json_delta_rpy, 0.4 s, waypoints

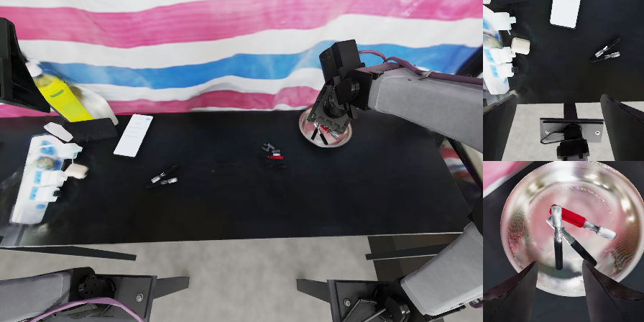R 429 -217 61, 49 -18 -85, -46 -88 -8, 46. L 278 357 305, 48 1 -87, 3 -100 1, 87. Camera 57 -2 551, 46 2 -89, 2 -100 -1

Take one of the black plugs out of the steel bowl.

{"right": {"position": {"x": -0.4, "y": 5.2, "z": -4.4}, "rotation": {"roll": 0.0, "pitch": 0.1, "yaw": 0.7}, "grip": 0.51}}
